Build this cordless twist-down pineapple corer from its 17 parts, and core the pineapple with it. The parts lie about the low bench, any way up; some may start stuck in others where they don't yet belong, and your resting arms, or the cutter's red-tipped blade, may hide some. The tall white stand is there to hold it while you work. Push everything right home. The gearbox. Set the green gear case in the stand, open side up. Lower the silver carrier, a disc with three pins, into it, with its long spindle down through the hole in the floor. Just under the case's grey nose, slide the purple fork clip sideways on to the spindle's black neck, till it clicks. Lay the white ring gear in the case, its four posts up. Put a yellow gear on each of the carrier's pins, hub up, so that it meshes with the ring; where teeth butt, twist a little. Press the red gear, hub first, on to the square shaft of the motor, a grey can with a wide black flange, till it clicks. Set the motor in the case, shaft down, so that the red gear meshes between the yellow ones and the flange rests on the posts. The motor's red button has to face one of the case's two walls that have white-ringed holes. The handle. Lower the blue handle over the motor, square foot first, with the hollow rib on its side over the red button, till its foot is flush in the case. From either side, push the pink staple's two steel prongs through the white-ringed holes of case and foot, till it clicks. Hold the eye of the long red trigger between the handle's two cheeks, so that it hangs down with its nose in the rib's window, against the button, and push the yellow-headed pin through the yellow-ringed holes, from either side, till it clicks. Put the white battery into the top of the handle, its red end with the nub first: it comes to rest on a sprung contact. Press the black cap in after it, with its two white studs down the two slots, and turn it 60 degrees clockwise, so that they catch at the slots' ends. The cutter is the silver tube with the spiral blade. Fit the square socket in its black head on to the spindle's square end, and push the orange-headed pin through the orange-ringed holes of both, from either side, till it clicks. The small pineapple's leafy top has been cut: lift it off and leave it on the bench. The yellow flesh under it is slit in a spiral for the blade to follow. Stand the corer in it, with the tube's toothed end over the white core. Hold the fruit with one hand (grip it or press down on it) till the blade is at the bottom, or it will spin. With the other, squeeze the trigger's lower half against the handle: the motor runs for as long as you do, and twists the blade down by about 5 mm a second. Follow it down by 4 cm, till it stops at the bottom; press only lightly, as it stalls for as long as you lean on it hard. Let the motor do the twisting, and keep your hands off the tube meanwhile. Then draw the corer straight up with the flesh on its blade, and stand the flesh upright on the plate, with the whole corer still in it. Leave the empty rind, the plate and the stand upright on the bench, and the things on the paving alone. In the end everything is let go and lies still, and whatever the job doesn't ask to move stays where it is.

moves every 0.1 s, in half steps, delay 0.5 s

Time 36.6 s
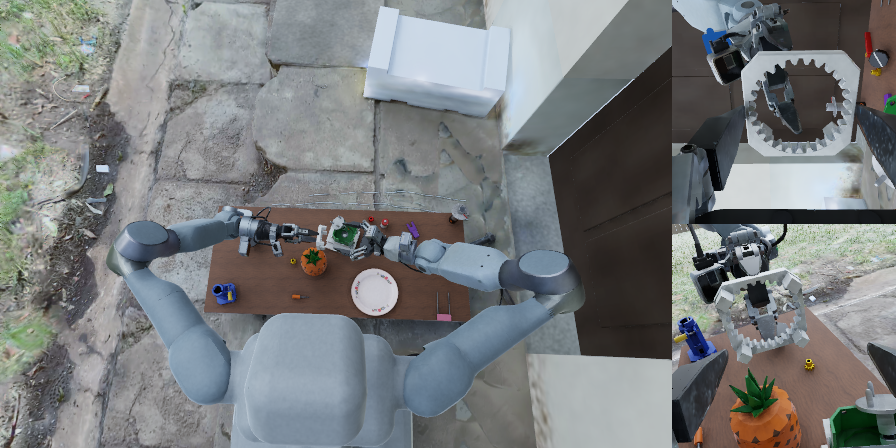C573 R497783330409525532537515592090e615695277 L486778332599501487500600501069e381708298

R506502499512492515500
R507502507505500507500
R502500504
R502500502
R504502501
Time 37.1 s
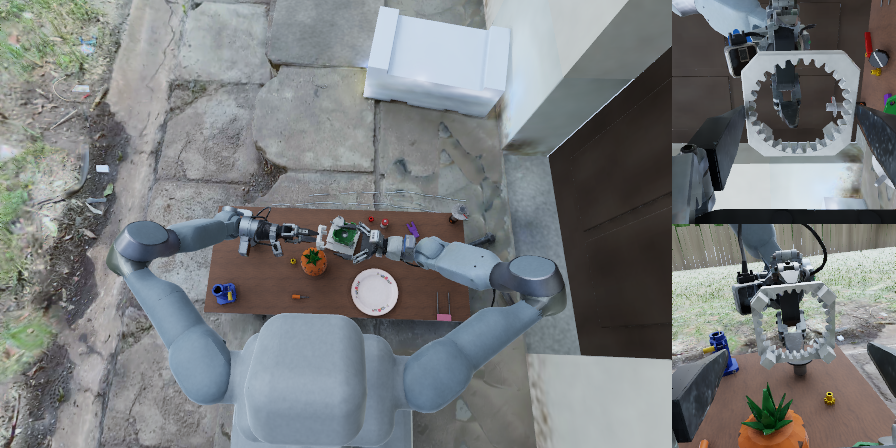C573 R495782326402503518518506598090e616710276 L486778332599501487500600501069e381708298

R504502501
R504502501
R504500501
R504502501
hold
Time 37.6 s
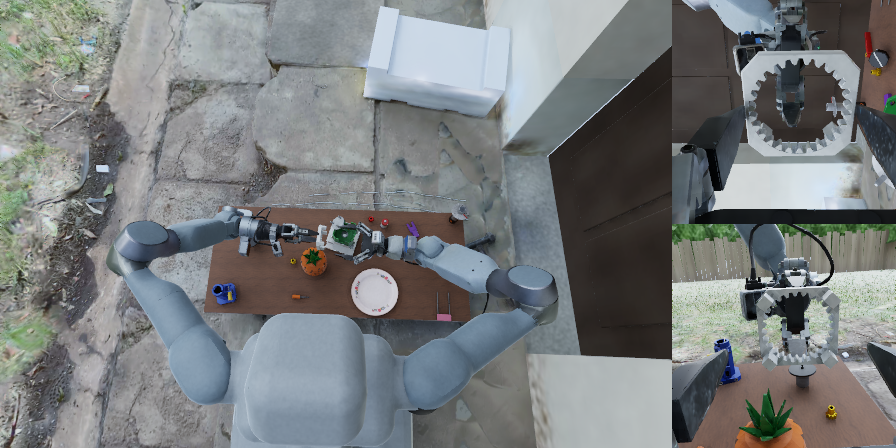C573 R496782326402500518518505598090e616719273 L486778332599501487500600501069e381708298

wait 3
R488500503
R476502505
R465504506e492532499
R462504505498498500500e493540493
R467500506
R474500505
R480502504e495528493
R482504502e498532484
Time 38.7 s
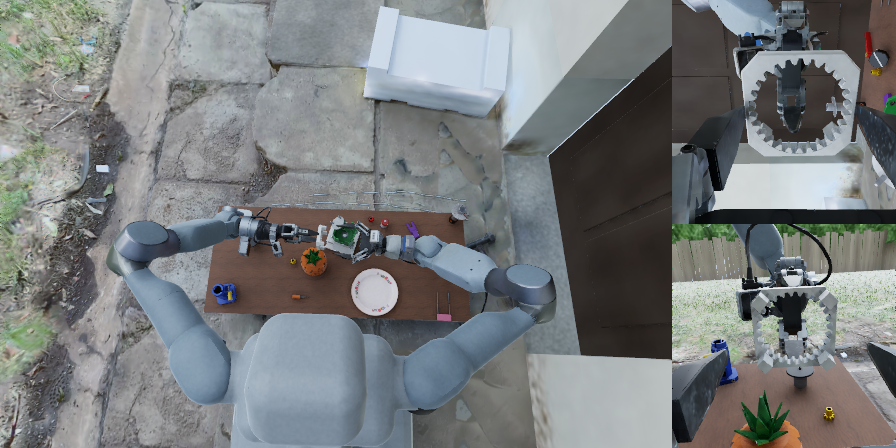C573 R494783327402500518518504598090e616720273 L486778332599501487500600501069e381708298

R484500502
R486500504
R486500502
R486500500498500500466e498526486
R486500500498500500466e498530482
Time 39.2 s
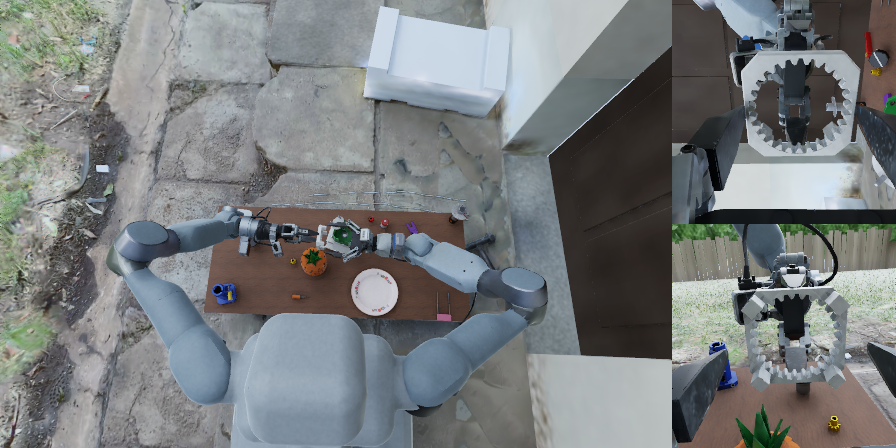C573 R486783328401500517517505598090e614727272 L486778332599501487500600501069e381708298

R492498499500500502475
R498498502500500500488
R498498500500500500488
R498498500500500500488
hold
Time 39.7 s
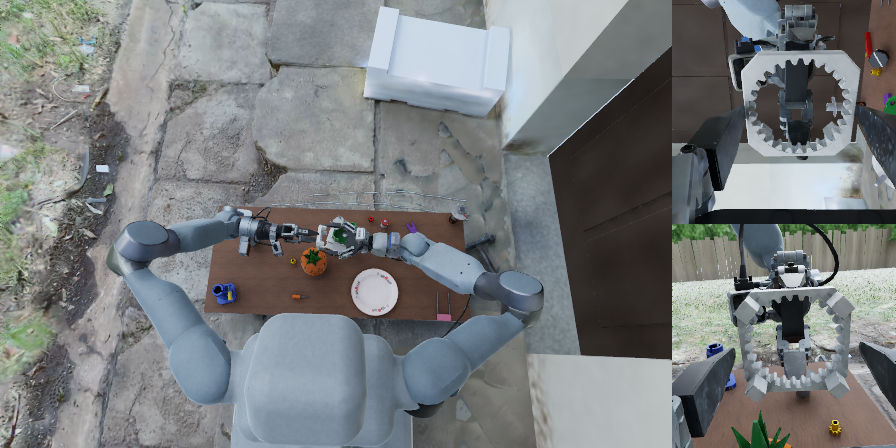C573 R483783329402500517517506598070e614731271 L486778332599501487500600501069e381708298

hold
L500500500500500500518
L500500500500500500517
L500500500500500500514
hold
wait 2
